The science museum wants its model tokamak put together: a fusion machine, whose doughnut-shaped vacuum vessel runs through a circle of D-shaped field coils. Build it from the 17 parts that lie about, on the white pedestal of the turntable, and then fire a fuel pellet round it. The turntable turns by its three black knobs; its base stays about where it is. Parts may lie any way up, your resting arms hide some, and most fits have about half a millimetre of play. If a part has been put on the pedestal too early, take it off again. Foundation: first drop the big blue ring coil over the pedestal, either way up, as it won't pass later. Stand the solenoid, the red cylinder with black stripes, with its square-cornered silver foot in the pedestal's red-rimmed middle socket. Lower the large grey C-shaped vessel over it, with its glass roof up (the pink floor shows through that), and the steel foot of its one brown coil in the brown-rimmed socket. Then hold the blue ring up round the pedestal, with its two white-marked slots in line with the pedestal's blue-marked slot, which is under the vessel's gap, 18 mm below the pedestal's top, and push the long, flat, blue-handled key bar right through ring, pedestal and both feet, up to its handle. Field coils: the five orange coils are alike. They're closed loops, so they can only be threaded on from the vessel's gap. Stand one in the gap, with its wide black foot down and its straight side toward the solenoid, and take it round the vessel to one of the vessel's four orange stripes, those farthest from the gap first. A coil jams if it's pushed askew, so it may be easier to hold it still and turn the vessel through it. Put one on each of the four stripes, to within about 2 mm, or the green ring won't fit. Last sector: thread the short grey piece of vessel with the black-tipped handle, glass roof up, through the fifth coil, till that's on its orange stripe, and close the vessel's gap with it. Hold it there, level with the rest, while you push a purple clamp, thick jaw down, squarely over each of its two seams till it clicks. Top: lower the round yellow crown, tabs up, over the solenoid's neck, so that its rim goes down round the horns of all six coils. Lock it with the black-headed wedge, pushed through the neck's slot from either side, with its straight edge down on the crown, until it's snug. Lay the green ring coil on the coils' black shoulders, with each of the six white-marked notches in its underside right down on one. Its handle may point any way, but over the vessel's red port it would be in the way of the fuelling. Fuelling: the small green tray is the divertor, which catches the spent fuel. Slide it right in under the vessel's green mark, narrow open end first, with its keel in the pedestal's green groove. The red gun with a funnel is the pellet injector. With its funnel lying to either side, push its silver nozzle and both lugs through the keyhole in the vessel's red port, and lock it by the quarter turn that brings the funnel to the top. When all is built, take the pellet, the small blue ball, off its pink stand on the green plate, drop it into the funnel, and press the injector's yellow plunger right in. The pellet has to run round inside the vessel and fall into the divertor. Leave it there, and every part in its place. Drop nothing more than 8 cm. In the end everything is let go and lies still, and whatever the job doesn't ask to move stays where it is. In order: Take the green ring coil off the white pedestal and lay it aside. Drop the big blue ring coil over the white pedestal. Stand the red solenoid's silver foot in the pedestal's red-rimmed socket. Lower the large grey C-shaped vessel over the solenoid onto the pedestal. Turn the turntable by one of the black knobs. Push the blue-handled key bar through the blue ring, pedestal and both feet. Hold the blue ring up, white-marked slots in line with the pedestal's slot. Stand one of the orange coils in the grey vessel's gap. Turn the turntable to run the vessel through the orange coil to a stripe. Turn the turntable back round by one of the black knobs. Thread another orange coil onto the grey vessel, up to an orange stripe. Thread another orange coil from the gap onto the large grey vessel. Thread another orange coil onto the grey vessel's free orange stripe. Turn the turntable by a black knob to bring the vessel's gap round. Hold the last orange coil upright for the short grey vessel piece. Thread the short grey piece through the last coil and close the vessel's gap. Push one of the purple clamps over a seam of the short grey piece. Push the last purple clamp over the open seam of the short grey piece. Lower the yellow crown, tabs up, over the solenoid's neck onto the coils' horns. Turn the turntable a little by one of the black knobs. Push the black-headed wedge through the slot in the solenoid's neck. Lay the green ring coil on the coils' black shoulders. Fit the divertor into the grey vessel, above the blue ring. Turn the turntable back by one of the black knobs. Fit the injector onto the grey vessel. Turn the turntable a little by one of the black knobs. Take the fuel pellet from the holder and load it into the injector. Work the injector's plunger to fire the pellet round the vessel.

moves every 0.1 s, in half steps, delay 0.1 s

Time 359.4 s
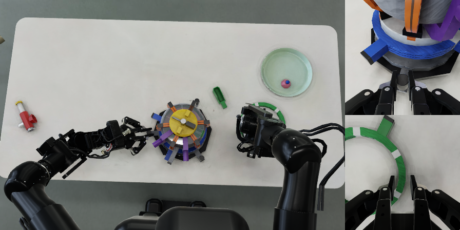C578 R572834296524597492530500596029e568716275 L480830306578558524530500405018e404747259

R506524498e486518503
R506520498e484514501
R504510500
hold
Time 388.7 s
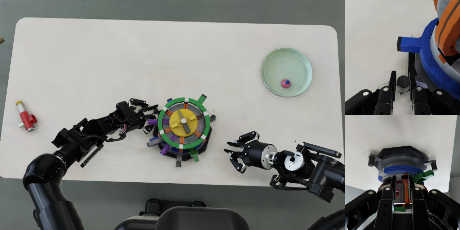C578 R543808290442577526544502590022e609706252 L486830327571558541550500414023e414751264

L500502496
hold
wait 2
L490494492
L477484487
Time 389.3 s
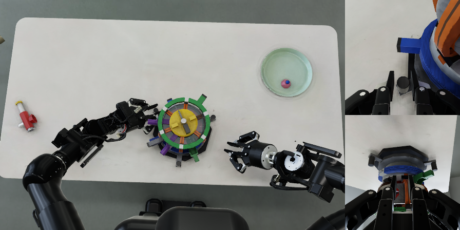C578 R542808290442577526544502590022e609706252 L486829327571558541550499414027e413751263

L471480485
L471480485
L462484494498496502500
L450486504496492502500
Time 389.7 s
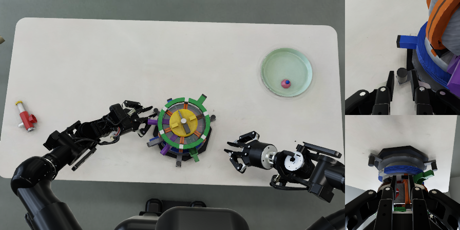C578 R542808290442577526544502590022e609706252 L480826324570559541551499414027e407747261

L439494517494484502500
L431504523494482504500
L429510525494480504500
L455506518496488502500
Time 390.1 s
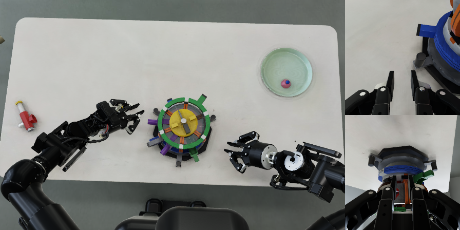C578 R542808290442577526544502590022e609706252 L469825327565561545559497419027e403745259

L457506516496488502500
L443508521494482502500
L427510526494478504500
L455506516498486502500
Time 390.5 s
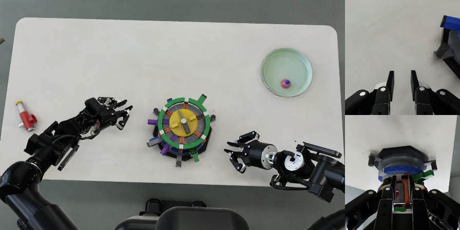C578 R542808290442577526544502590022e609706252 L457827331557565551569495428027e401744258

L455504514498486502500
L441506519496482502500
L423506526494478504500
L455504514496486502500
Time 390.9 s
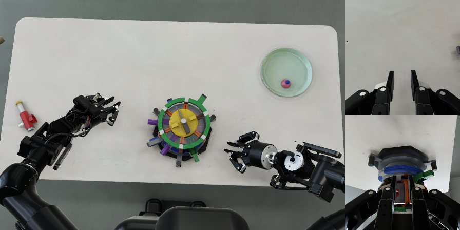C578 R542808290442577526544502590022e609706252 L447828334551567555576495435027e400744256

L457502512498486502500
L441502515498480500500
L423502520498476502500
L452502510498486502500
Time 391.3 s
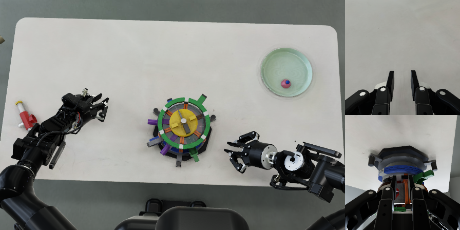C578 R542808290442577526544502590022e609706252 L434829338542568560585494447027e398743255

L454500510498486502500
L441498513498480500500
L423498516498476502500
L452500508498484502500
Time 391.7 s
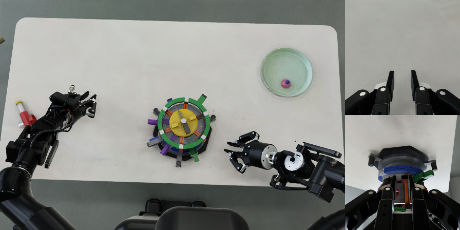C578 R542808290442577526544502590022e609706252 L425828340535569563590494456027e397743254

L454498506498484502500
L440494507498480500500
L422492508500476502500
L420492506500472502500
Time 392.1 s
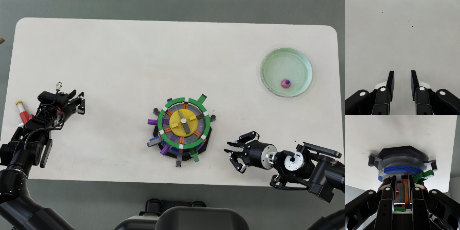C578 R542808290442577526544502590022e609706252 L414828342526570566595495469027e396742252

L424492502498472500500
L432490499498476500500
L430488495498474502500
L426488494498472502500
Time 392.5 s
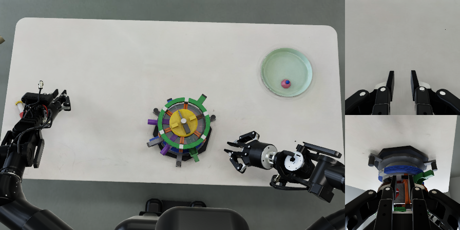C578 R542808290442577526544502590022e609706252 L399826342512571569599495488027e394741250

L440488493498476500500
L439490487496476500500
L435488481496472500500
L447490483496478500500
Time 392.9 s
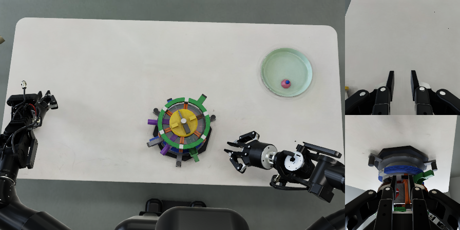C578 R542808290442577526544502590022e609706252 L385824340499573568600495507027e391738247

L451494476494476498500
L442494469492470498500
L455494474494478500500
L463498472494482500500
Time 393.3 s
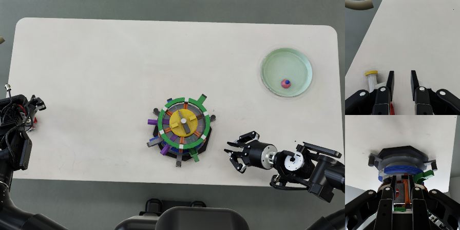C578 R542808290442577526544502590022e609706252 L374822335486576564597496526027e389736245

L466502466492478498500
L464502466492478498500
L483502483496490498500
L488512495496494500500
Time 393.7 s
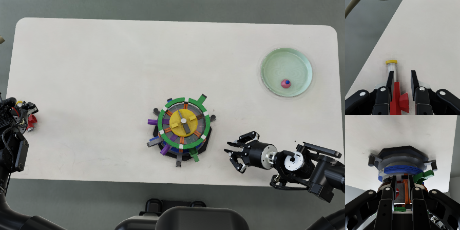C578 R542808290442577526544502590022e609706252 L367823329478579557592497539027e388735243

L488520499496494498500
L490520500498494498500
L494516500
L496514500498496500500
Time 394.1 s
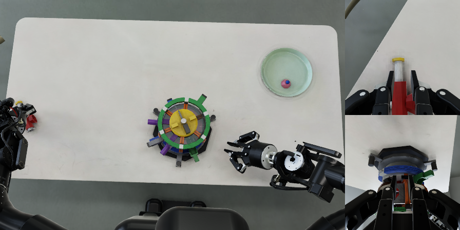C578 R542808290442577526544502590022e609706252 L365826328477581555590497543027e389737244

L494514500
L494514500498496498500
L494512500
L496508502500496500500
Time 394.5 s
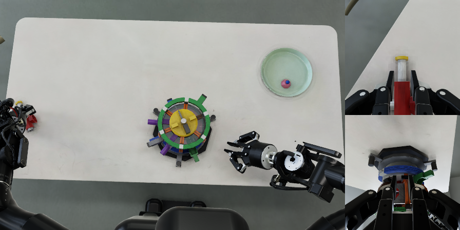C578 R542808290442577526544502590022e609706252 L363829328476581553589498545027e390739245

L500504502
L502500504
L500498504
L500498504
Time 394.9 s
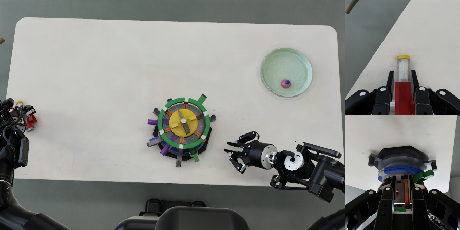C578 R542808290442577526544502590022e609706252 L363830328475582552589498546027e391740246

L500498504
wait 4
L498514506
L495528512498502500500
L497534512
L497530514
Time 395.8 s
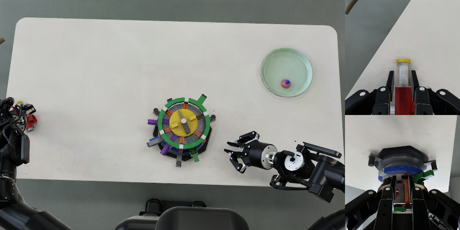C578 R542808290442577526544502590022e609706252 L362834330475582552589498546027e395743249

L498524510
L500518508
L500510504
L502506500
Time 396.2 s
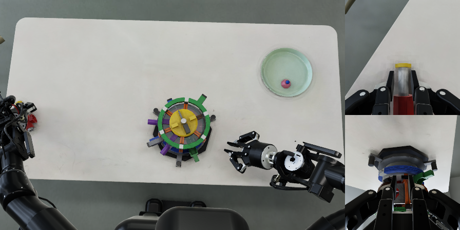C578 R542808290442577526544502590022e609706252 L361837332475582552589498546027e399747253

L502502498500500500473
L500502498500500500473
L500502498498500500485
L498502496498500500487
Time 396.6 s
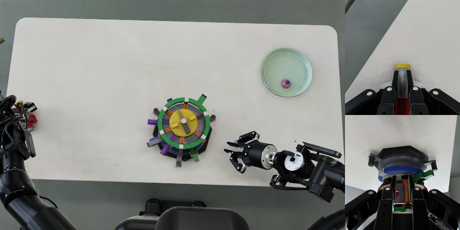C578 R543808290442577526544502590022e609706252 L362837332475582552589498546014e400748254

L500502498500502500487
L500502498500500500487
L498494498
L500484498
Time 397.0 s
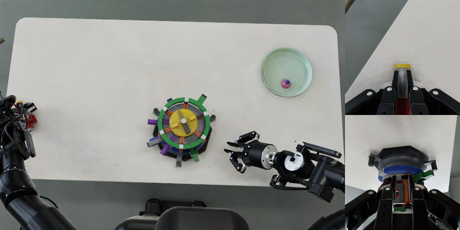C578 R543808290442577526544502590022e609706252 L362837332475582552589498546014e399747253

L500470500
L498462500
L496474500
L496490500
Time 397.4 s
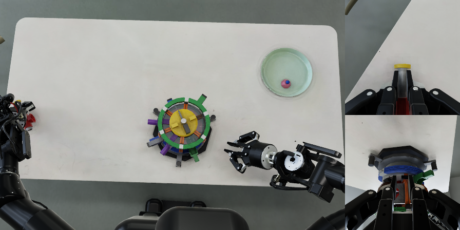C578 R543808290442577526544502590022e609706252 L362832332475582552589498546014e396743251

hold
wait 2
R500478504504498502500 L514484503500502492490
R498456508508496504500 L528466503499504486490
R489446515516490507500 L546460506501504480490
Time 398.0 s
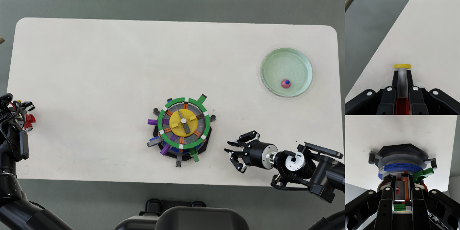C578 R542804291441576528542500591022e610705250 L365829331480584551589494545014e394741249

R481444519520486509500 L560466503499506476490
R481452517518488507500 L556476501499506478490
R479456517518490507520 L556476501501506478490
R475458517520488507520 L566478499499508474490
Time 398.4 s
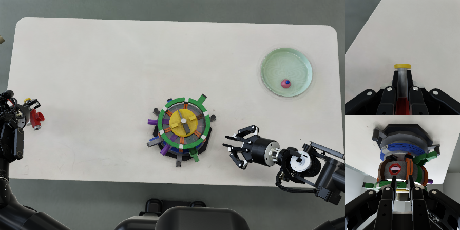C578 R539795294435569531535491593026e612702247 L375824331494586551589481542014e391736247

R479460517520488507513 L562482497499508476490
R479462515520488507500 L560482497499506478490
R479464513520488507500 L568480493499506476490
R479464513520486505500 L568482493499506474490
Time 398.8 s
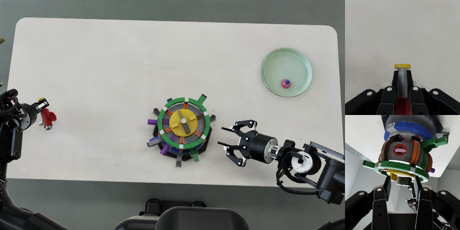C578 R533786297428560535526477594042e612701245 L391820330515586549585464537014e389734246

R481466511520488505500 L566482491497506476490
R481466511520488505500 L568480489497508476490
R480468509520488505500 L570480489499508476490
R482470509520488505500 L566478489499506476490
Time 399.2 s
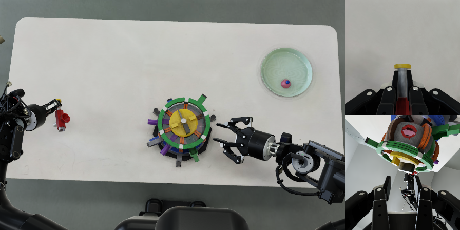C578 R529779299422552536518464591042e613701245 L405816328532582547580450534014e388733245

R482470507520486505500 L569478487497506476490
R482472505520486505500 L567476487497506476490
R488484505512494503500 L542486490497506486490
R488488503510494504500 L540486490499504486490
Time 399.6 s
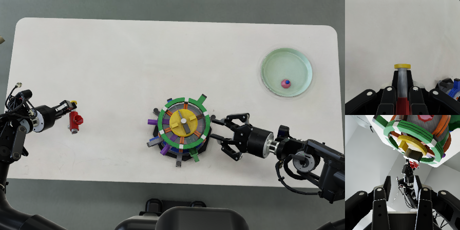C578 R526774300418545536513453587042e613701245 L416813325545578543573440532014e388733244

R482482499516488503500 L557478487499506480490
R480478501518486505500 L569474483497508476490
R486486501512492503500 L541484488497504486490e500490506
R488490501512492503500 L541484488497504486490e500488506
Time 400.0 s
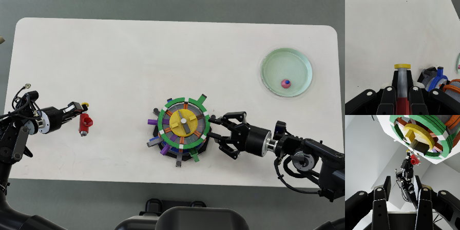C578 R523770300414538535508444582042e612702246 L427809322557572540566431531014e388733243

R484486497516488503500 L553474485497506480490
R482484497518486505500 L567468481497508476490
R488490499510492504500e502514502 L541482488497504486490
R488494497510492504500 L541482486497504486490
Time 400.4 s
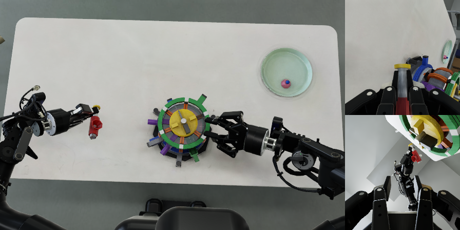C578 R520766300411532531503435576042e612704247 L438804319568564536557423530014e388732244

R486490495516488505500 L555476479497506480490
R484490495518486505500 L567470475495508476490
R488494497510492504500 L541482484495504486490
R488496493510492506500 L539480484497504486490e502492508
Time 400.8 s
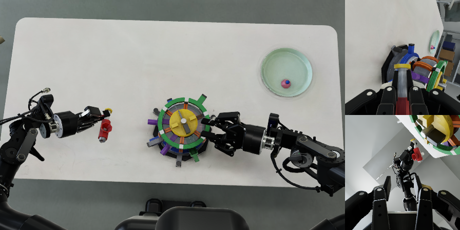C578 R518764299408526528500428569042e612707249 L448800315576557532548418531014e388732244

R483496487514486507500 L551472477495506480490e502492508
R481498485516484507500 L561464475495508478490
R488500493510492504500 L539478486497504486490
R487502489508490506500 L539478482497504484490
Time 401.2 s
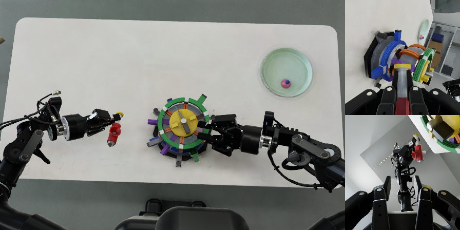C578 R515763297404520522498421561042e611711251 L458794311584547527538413532014e388732245

R483502481512486507500 L551470475495506480490
R479504477512484509500 L563464469493508476490
R485502487506490508500 L539476480495506486490
R483508483506490508500 L537476478493506486490
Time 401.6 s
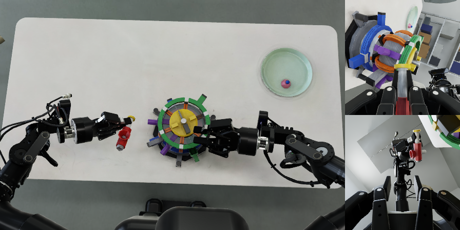C578 R512763293402513514497416554042e610715253 L467788306591536522528410534014e389733245

R477510473508484510500 L547466474493506480490
R470514467509482512500 L556460467493508476490
R481508481506490508500e500548500 L537476478495504484490e505496512
R465508486502494506500e496546502 L535476478495504486490e505494514
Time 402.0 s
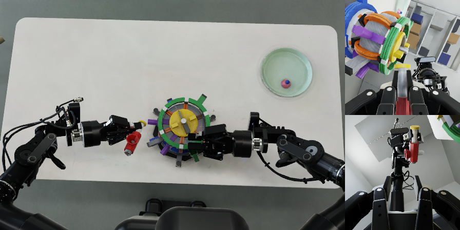C578 R507765288400506504497412548042e607722256 L476782301595525517517409538014e389734246

R447506489502494508500 L545464476493508482490
R439508481500492506500 L551458473493508478490
R457504488500494504500 L537472480495506486490
R480502495 L531480484496504490490
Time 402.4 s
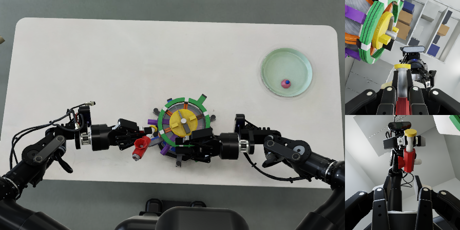C578 R499766286400502501498412547042e605728257 L484776297598515512509409540014e390734248

R494502500e504518492 L529484487496504490490
Re508518490 L529482487496504490490
L526484491498504492490
L522488493500504494490
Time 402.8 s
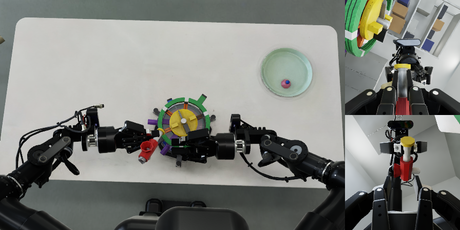C578 R497766285400502500498411546042e604731257 L489773294599509509504410543014e391736249

L518492493
L514490495498502496490
L514490495
L514492495498502496490
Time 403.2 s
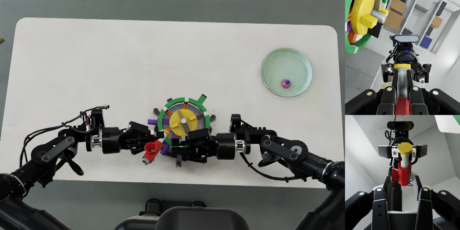C578 R497766286400502500498411547042e605731257 L492771293600506507502410544014e392737250

L514492495
L508494498
Re504508494 L504496498
Re504508494
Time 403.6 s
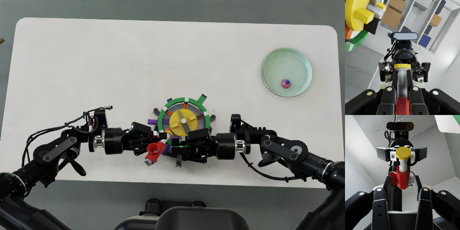C578 R497766285400502500498411546042e605731257 L494770292600505507501411545014e393737251

hold
hold
hold
R486500501498500498500
R476500501496498496500
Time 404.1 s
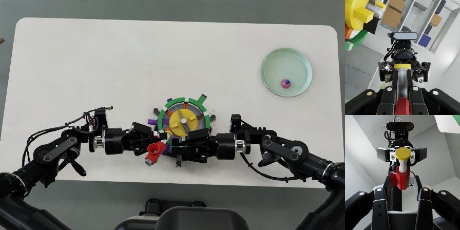C578 R497767286400503501498412547042e604731257 L494770292600505507501411545014e393737251

R474496495498496496500
R478498497
R480498497
R482500497498498500500
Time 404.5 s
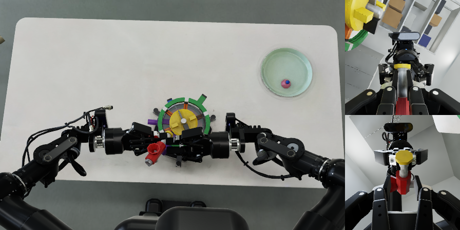C578 R493766286400505499496412548042e603731259 L494770292600505507501411545014e393737251

R484500497
R484500497
R484502497
R488500497
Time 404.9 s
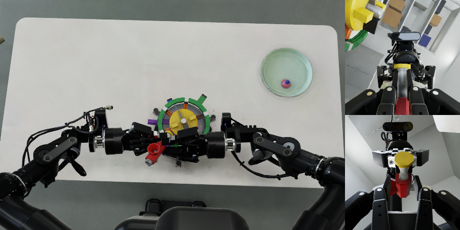C578 R490766286400505499495412548042e601731260 L494770292600505507501411545014e393737251

R492500498
R496500500
R496500500498500500460
R498500498498500500460
